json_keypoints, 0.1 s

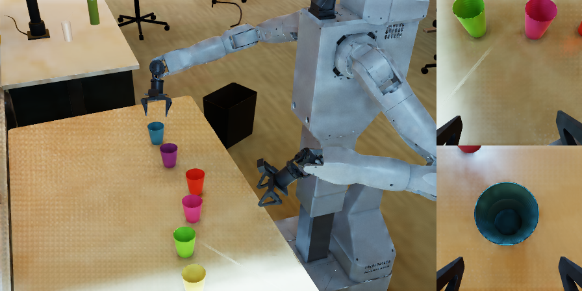R 626 -468 118, 20 53 -82, 93 -36 -1, 89. L 415 298 194, 65 -24 -72, -34 -94 1, 89. Base. Head 0 55. Camera 951 1522 1306, -25 -79 -56, -95 30 0
{"right": {"points": [602.0, -531.3, 217.1, 574.6, -448.0, 118.6, 676.7, -487.0, 117.8]}, "left": {"points": [336.8, 326.9, 280.3, 396.4, 246.9, 194.2, 433.4, 349.3, 193.5]}, "base": [0.0, 0.0, 0.000], "head": [0.000, 0.967]}

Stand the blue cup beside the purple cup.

{"right": {"points": [603.0, -526.9, 214.1, 574.9, -443.5, 115.7, 677.8, -482.3, 114.9]}, "left": {"points": [336.9, 327.0, 280.0, 396.5, 247.0, 194.0, 433.5, 349.3, 193.3]}}
